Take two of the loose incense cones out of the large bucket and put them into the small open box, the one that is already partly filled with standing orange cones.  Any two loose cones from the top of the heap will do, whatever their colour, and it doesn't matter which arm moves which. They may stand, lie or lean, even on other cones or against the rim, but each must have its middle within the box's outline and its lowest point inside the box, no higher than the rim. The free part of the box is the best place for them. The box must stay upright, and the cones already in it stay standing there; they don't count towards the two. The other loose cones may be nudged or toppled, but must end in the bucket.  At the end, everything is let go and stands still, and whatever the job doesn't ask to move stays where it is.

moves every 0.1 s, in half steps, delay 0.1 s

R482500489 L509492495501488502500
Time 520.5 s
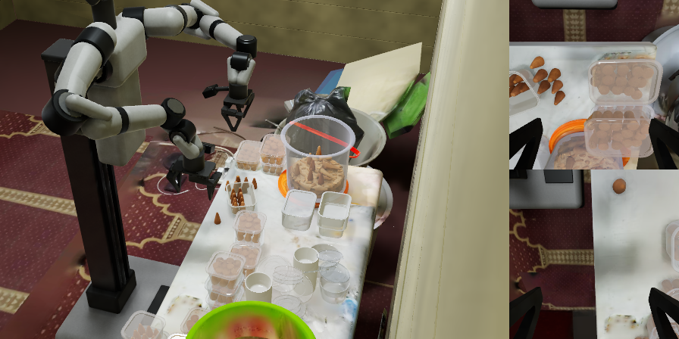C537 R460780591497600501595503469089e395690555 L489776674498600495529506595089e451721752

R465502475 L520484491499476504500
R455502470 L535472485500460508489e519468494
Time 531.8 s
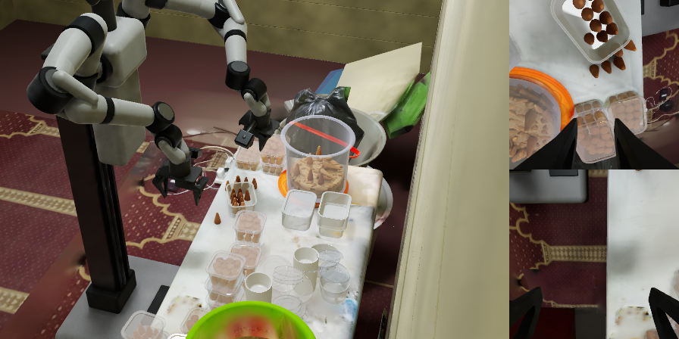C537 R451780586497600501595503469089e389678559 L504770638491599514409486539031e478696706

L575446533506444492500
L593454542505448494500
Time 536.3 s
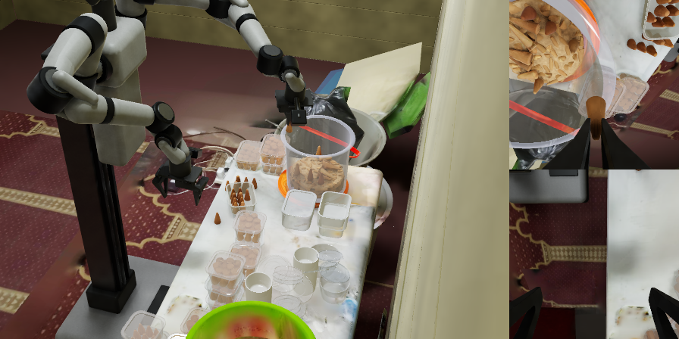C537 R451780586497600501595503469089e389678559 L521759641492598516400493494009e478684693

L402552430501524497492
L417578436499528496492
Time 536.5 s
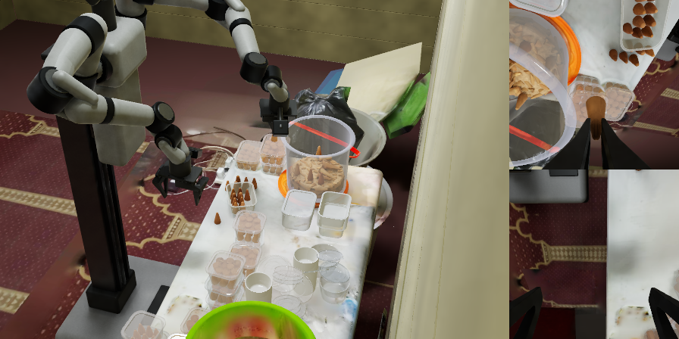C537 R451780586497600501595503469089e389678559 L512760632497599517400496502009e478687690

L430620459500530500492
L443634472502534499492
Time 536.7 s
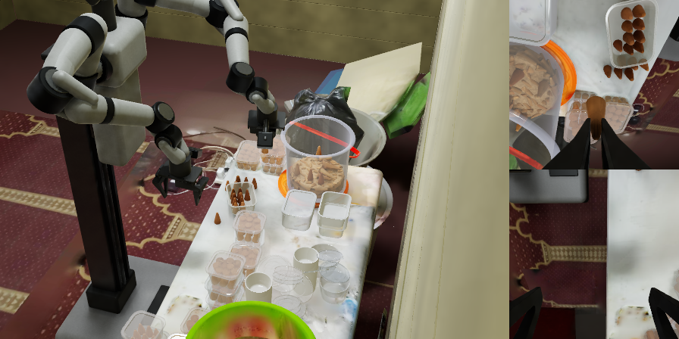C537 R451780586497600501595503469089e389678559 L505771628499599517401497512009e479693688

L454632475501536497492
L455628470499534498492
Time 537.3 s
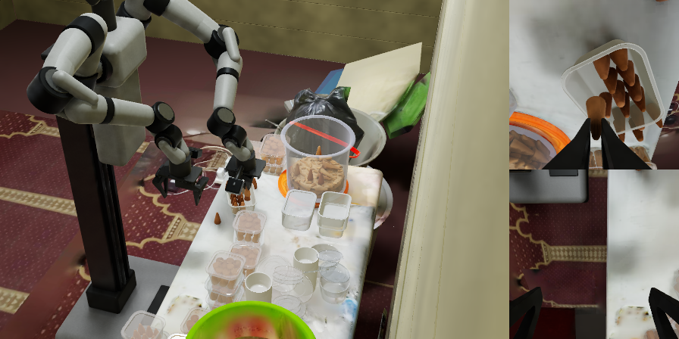C537 R451780586497600501595503469089e389678559 L495800622505599516407498537009e477712684

hold
hold
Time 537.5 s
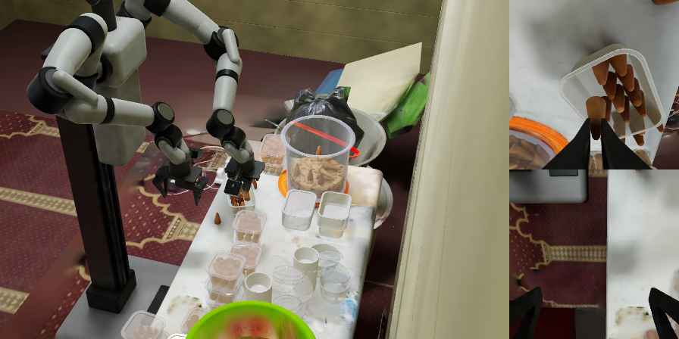C537 R451780586497600501595503469089e389678559 L495801622505599516407499537009e477712684

hold
L506514498
L511524496
L508538500
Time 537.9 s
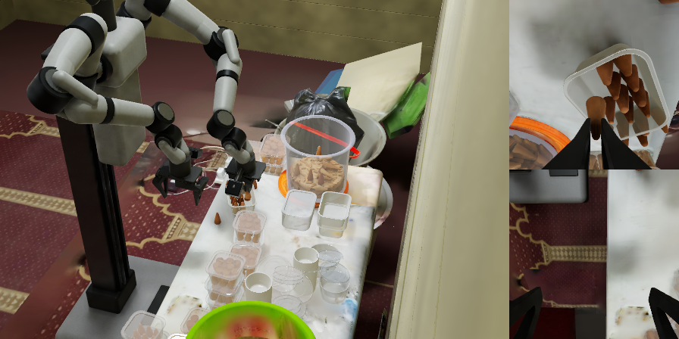C537 R451780586497600501595503469089e389678559 L497802622507598516407500538009e477713683

L498548501
L494546500
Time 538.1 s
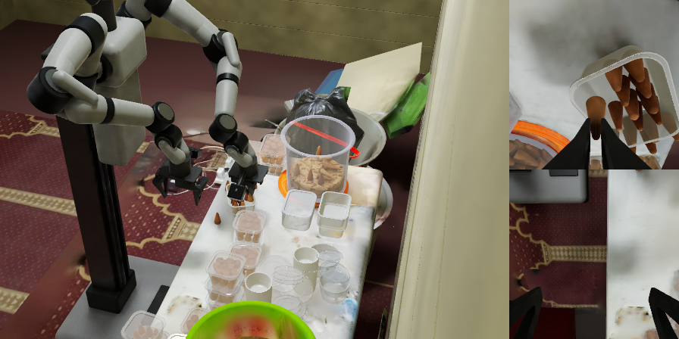C537 R451780586497600501595503469089e389678559 L498806622507598516407500538009e476715682

L494540500
L495522497500500500514
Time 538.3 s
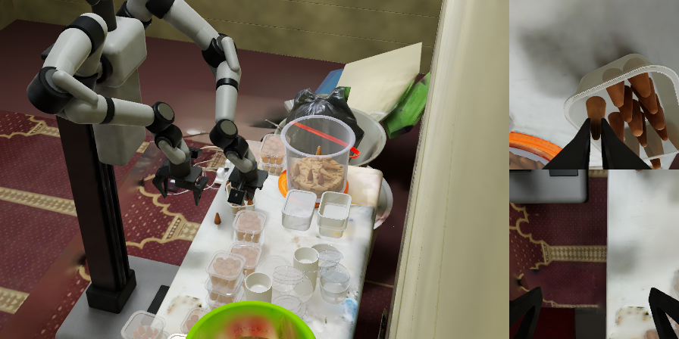C537 R451780586497600501595503469089e389678559 L498810622506598516407500538009e476718682

L496510499501500502506
hold
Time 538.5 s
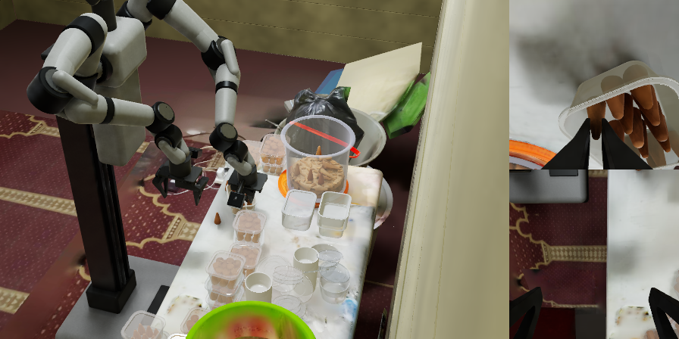C537 R451780586497600501595503469089e389678559 L497811621506598516407500538016e475719681

hold
hold
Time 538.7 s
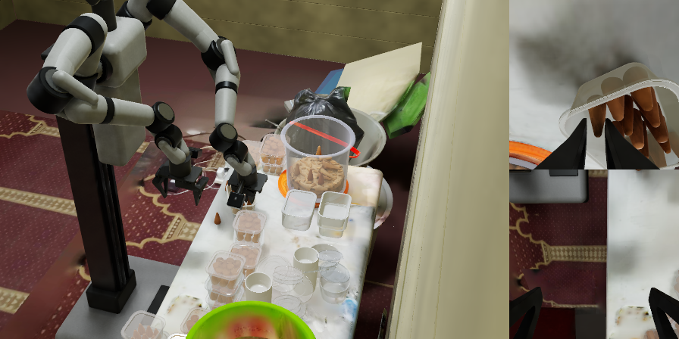C537 R451780586497600501595503469089e389678559 L497811621506599516407500538015e475719681

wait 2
L500474500
L500446500
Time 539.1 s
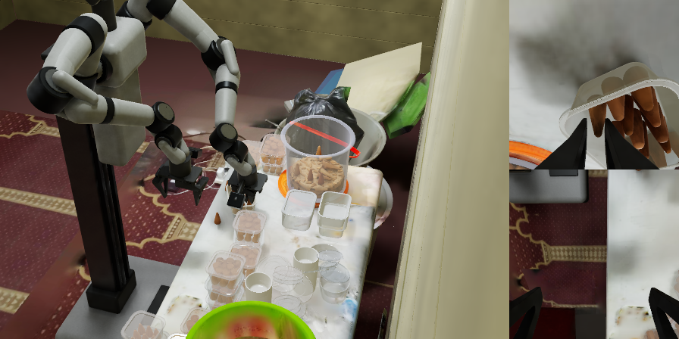C537 R451780586497600501595503469089e389678559 L497811621506599516408500538015e475718681

L500408506492498502534
L505386515487492504534
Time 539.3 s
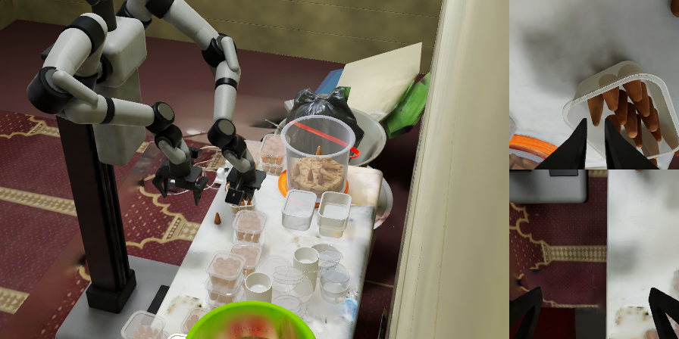C537 R451780586497600501595503469089e389678559 L495802619506599513409500541026e477714684

L515406529487488504540
L514430525490490503525
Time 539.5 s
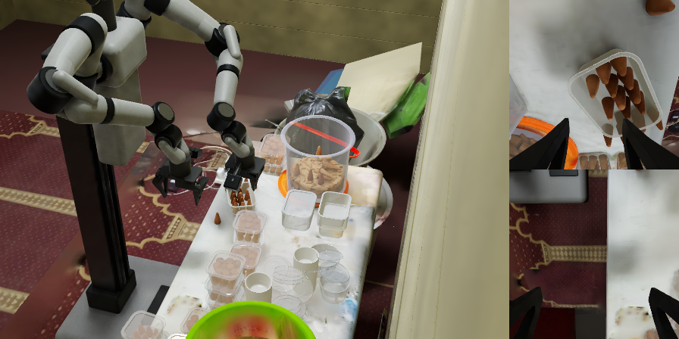C537 R451780586497600501595503469089e389678559 L497791621505600508407502537055e478709689

L503466516495494504514
L499488509
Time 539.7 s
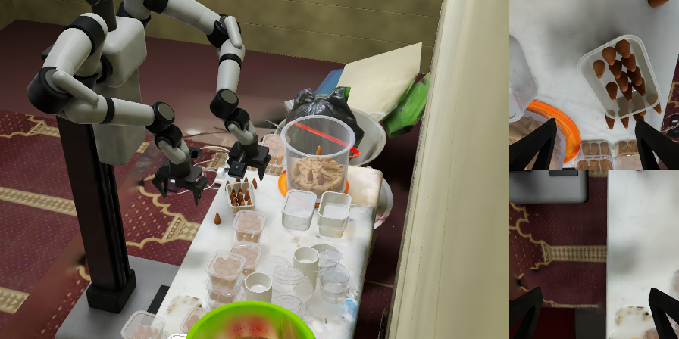C537 R451780586497600501595503469089e389678559 L497788622504600506407502536068e479706692

L497498505
L496496501
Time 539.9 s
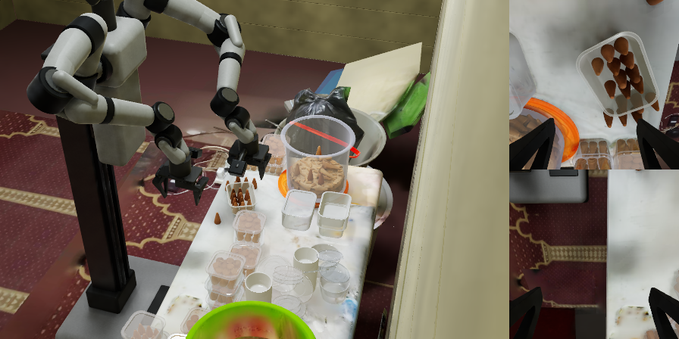C537 R451780586497600501595503469089e389678559 L498788623504600506407502536068e479706693

L496496501
L497498503
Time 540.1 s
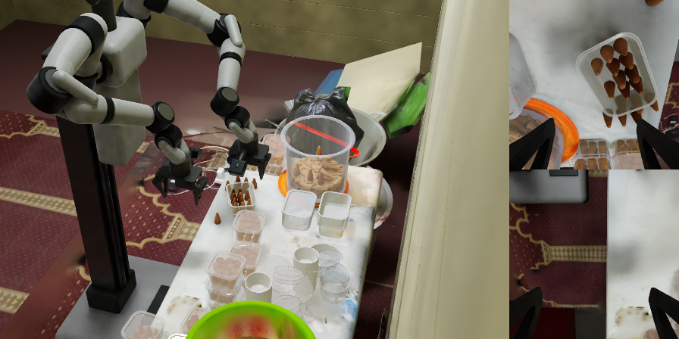C537 R451780586497600501595503469089e389678559 L497788623503600505406501535068e479706693

hold
hold
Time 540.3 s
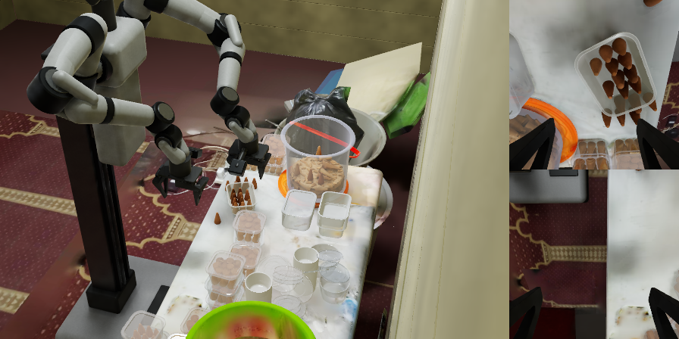C537 R451780586497600501595503469089e389678559 L497788623503600506406501535068e479706693

hold
hold
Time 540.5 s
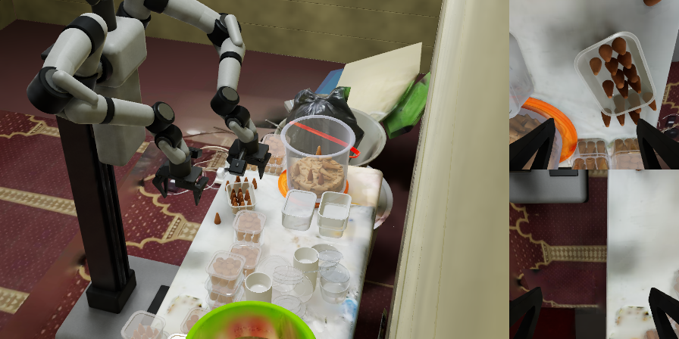C537 R451780586497600501595503469089e389678559 L497788623503600506406501535068e479706693

hold
hold
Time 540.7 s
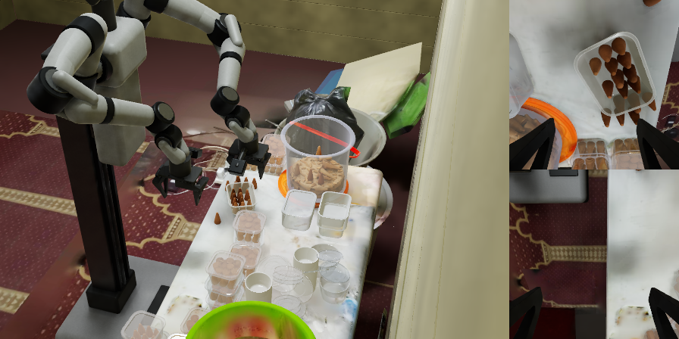C537 R451780586497600501595503469089e389678559 L497788623503600506406501535068e479706693

hold
hold
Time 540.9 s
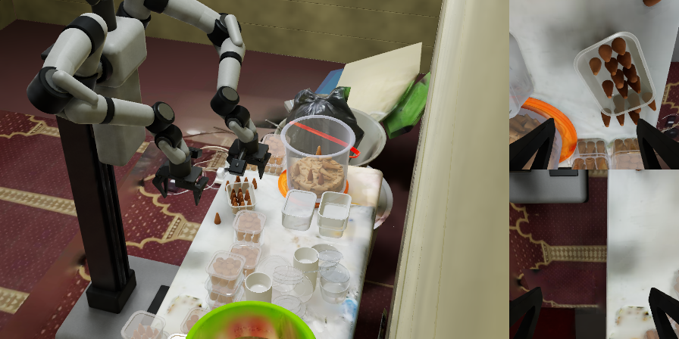C537 R451780586497600501595503469089e389678559 L497788623503600506406501535068e479706693

hold
hold
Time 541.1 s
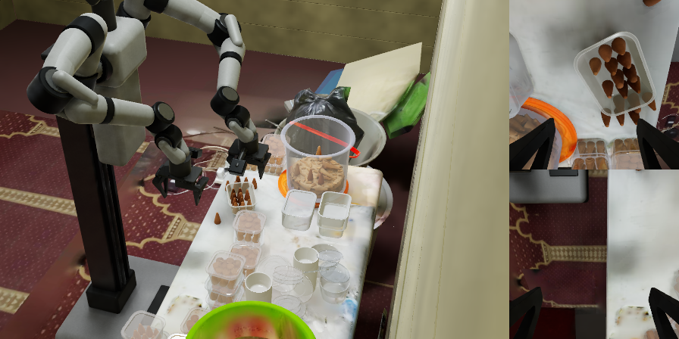C537 R451780586497600501595503469089e389678559 L497788623503600506406501535068e479706693

hold
hold
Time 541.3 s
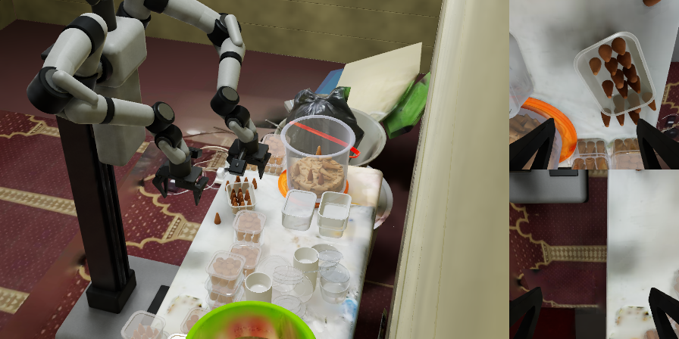C537 R451780586497600501595503469089e389678559 L497788623503600506406501535068e479706693

hold
hold
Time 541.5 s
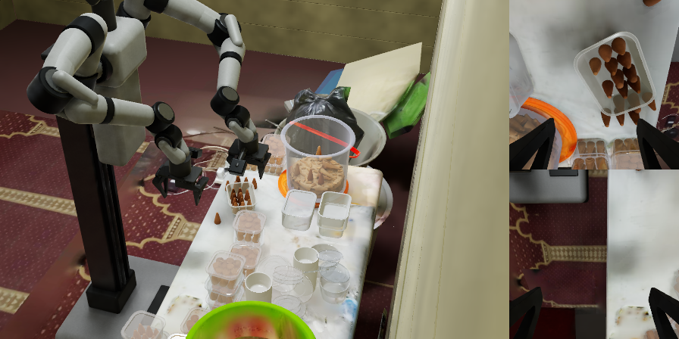C537 R451780586497600501595503469089e389678559 L497788623503600506406501535068e479706693

done
